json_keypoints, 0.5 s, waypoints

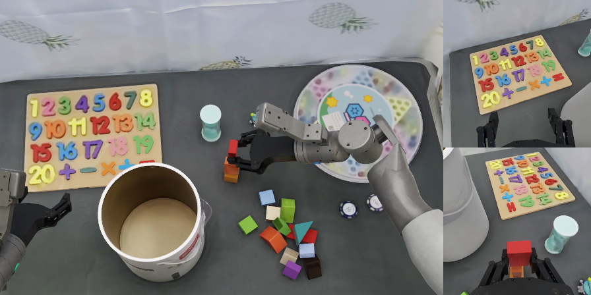R 539 -25 131, 22 84 -50, 97 -26 0, 28. L 463 329 195, 77 -21 -61, -26 -96 0, 72. Camera 135 41 1149, 38 -4 -92, -10 -100 0
{"right": {"points": [512.0, -125.6, 190.8, 515.9, -19.0, 130.8, 562.1, -31.5, 130.7]}, "left": {"points": [371.3, 354.5, 268.0, 451.2, 284.5, 195.6, 475.5, 373.6, 195.2]}}

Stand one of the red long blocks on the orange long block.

{"right": {"points": [508.4, -122.5, 182.3, 514.4, -16.7, 122.1, 556.2, -28.0, 122.0]}}
